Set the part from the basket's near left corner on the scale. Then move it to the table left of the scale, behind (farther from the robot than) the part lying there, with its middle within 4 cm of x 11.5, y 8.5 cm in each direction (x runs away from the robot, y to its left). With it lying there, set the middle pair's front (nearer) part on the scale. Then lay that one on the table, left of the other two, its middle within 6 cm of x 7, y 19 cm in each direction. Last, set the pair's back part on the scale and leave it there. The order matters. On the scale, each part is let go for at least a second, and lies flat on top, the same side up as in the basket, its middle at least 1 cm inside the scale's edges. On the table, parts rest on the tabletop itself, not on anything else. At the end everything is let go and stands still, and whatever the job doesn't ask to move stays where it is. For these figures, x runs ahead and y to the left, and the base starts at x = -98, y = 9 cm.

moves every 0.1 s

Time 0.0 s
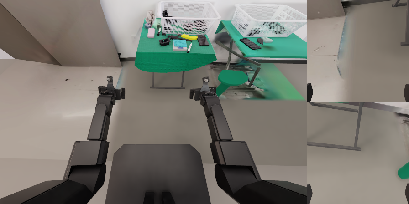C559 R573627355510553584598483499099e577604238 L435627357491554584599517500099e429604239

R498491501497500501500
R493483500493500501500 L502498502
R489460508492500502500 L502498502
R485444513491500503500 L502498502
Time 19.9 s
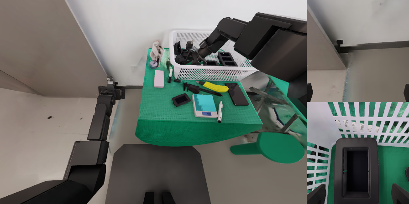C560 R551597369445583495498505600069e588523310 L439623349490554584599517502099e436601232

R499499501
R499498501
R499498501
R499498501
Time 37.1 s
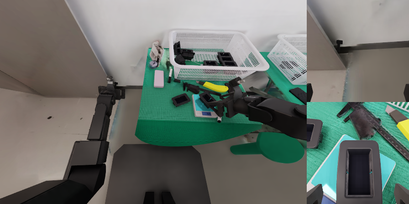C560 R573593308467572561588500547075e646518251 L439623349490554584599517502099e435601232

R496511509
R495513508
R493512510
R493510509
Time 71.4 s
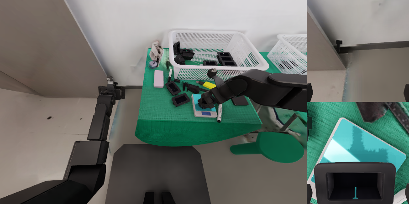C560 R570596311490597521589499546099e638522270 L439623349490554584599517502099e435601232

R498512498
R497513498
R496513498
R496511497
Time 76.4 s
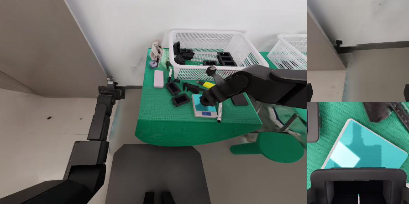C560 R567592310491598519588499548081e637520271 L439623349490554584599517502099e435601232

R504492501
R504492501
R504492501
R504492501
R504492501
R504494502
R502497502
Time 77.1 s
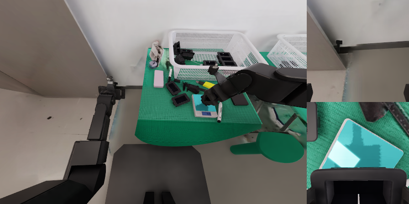C560 R569591310491598520589499547081e638519270 L439623349490554584599517502099e435601232

hold
hold
hold
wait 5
R488500502
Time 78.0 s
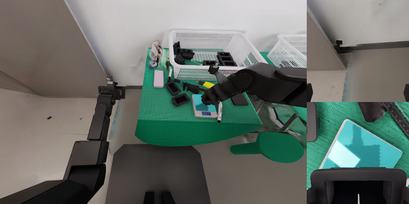C560 R569590311491598520589499545081e637520271 L439623349490554584599517502099e435601232

R476500504500499500500
R460500505500495501500
R452500505501494502500
R454501505500495501500
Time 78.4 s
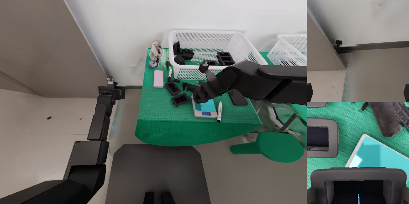C560 R558590313491598519589500545081e630523280 L439623349490554584599517502099e435601232

R469501502500496500500
R469500505501496501500
R466501505e472514525
R455502506501496500500e463516532
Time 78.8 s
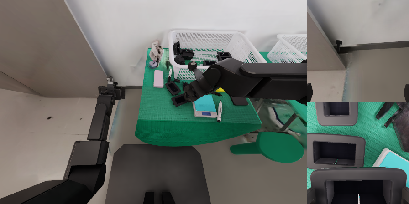C560 R546589314490598519588499547081e621526290 L439623349490554584599517502099e435601232

R464503504501496501500
R468504503
R466504505
R455504505500496500500
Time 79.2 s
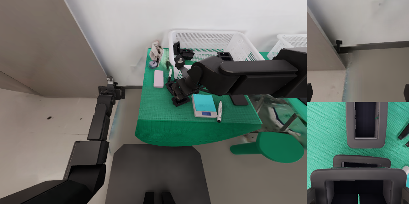C560 R534589316489598519587500549081e610529298 L439623349490554584599517502099e435601232

R466504502500496500500
R470503505
R466502507501498500500
R455501507501496500500
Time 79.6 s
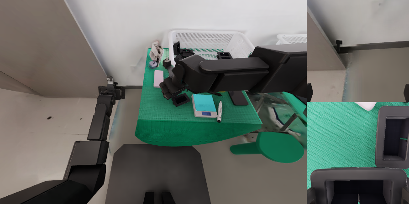C560 R522590318488598519586501550081e599531304 L439623349490554584599517502099e435601232

R468501504e467497516
R470504506e469498513
R467508505500498499500
R459511504500496500500
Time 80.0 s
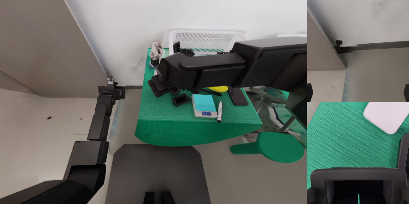C560 R512590321488597520586500551081e588530309 L439623349490554584599517502099e435601232

R471510501
R485518499
R490524498
R490528493
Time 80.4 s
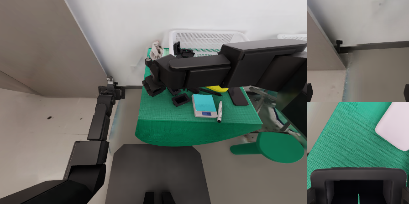C560 R505594324488597521586500552081e582533310 L439623349490554584599517502099e435601232

R490525491
R490519493
R492514494
R492513493
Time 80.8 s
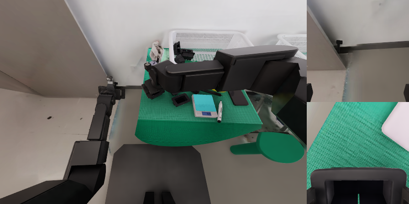C560 R505598324488597520586500552081e581536310 L439623349490554584599517502099e435601232

R493514493
R493516492
R493516492
R493515493
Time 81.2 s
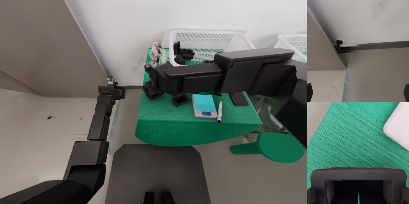C560 R505601324488597520586500552081e581538309 L439623349490554584599517502099e435601232

R493513493
R493511492
R492508492
R492508493
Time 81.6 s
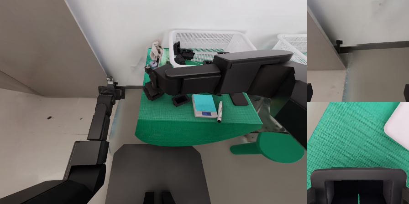C560 R505602324488597520586500551081e581539309 L439623349490554584599517502099e435601232

R492508492
R492507492
R492507492
R492507492
R493507492
R493507492
R493507492
R493508492
R493507492
R494506494
R495504495
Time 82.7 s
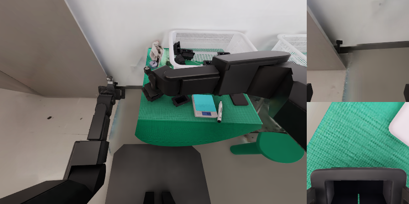C560 R504603323488597520585500552081e580539309 L439623349490554584599517502099e435601232

R495504496
R495504495
R495504496
R495504495
R495504495
R495504496
R495504495
R495504496
R495504495
R495504495
R495504495
R495504495499499500519
R495504495499499500519
R496504497500499500511
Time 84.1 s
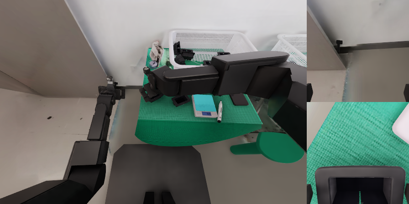C560 R503603323488597519585500553098e579539309 L439623349490554584599517502099e435601232

R498504498
R498504497
R498504497
R498504497
R498491497
R498479497
R496458499501500500500
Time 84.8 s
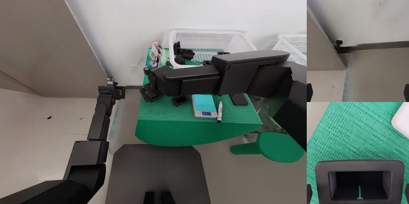C560 R505601321490598518586499551099e579537310 L439623349490554584599517502099e435601232

R495440502502501501500
R497434505503501503500
R501437505503501503500
R514454510502502502500
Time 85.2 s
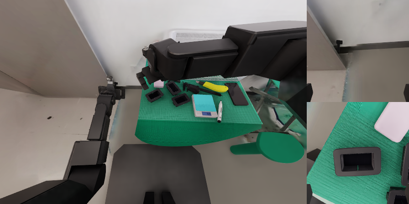C560 R504578323489597520587499549099e580523312 L439623349490554584599517502099e435601232

R523468517503504501500
R534479520501507500500e531471492
R522486513501504500500e520474495
R523486519504503500500
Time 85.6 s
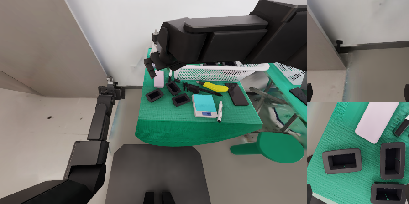C560 R512570328489597522589500545099e588514311 L439623349490554584599517502099e435601232

R529496517501504500500
R540497524501508500500
R527497516501505500500
R525498516501505500500
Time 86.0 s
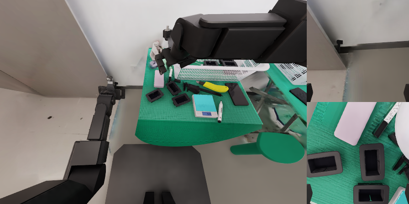C560 R522571334490597523591499541099e597513307 L439623349490554584599517502099e435601232

R529497519501504500500e521490489
R540498525501507500500e528489486
R531493521502507499500
R528496518501506500500
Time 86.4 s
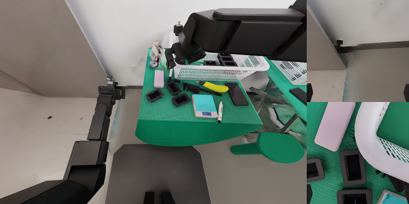C560 R531570341491596525593499537099e604511304 L439623349490554584599517502099e435601232

R529497518501504500500
R541497524501508500500
R530496518501507500500
R528495518501506500500
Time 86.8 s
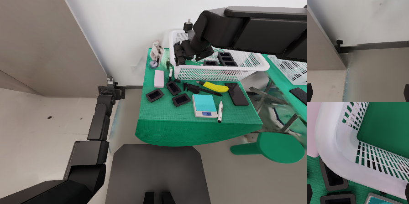C560 R541571347493596526595499532099e609510300 L439623349490554584599517502099e435601232

R529495519501504501500
R540495525502508501500
R532495518501507500500
R528496517501506500500
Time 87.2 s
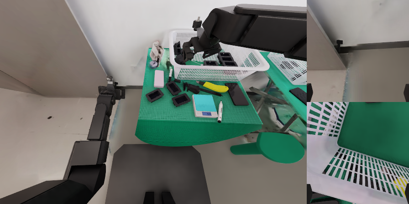C560 R551571353494596527596498528099e614510297 L439623349490554584599517502099e435601232

R530495519502505501500
R541495524502507501500
R533494518501507501500
R529494517501507501500
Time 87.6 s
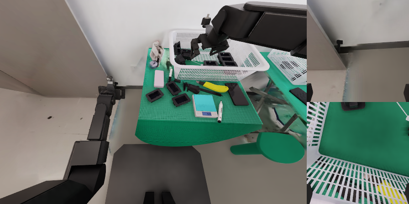C560 R561572360495596528597498523099e617510295 L439623349490554584599517502099e435601232

R529495518501505501500
R539494523501507501500
R533494517501507501500
R532494517502507501500
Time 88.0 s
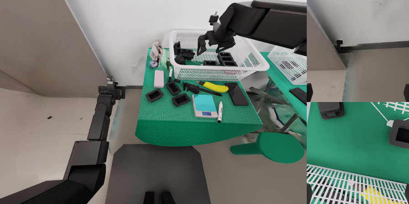C560 R571572366496596529598498519099e619510293 L439623349490554584599517502099e435601232

R531494519502505501500
R539495523502507501500
R532495516502507501500
R531500514501508501500
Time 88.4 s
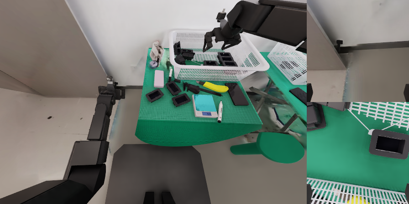C560 R580572373498595531599498514099e619510293 L439623349490554584599517502099e435601232

R531507516501507501500
R536510521502508501500e500512500
R525509512500506501500e501512500
R519521507500506501500
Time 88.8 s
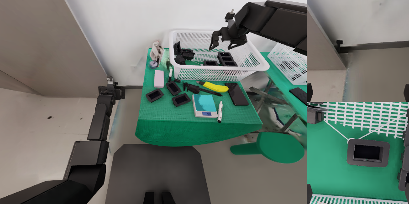C560 R591575379499594533600499506099e620513293 L439623349490554584599517502099e435601232

R513527509501505501500
R513534508500505501500
R509524505499503501500
R504519502499503501500
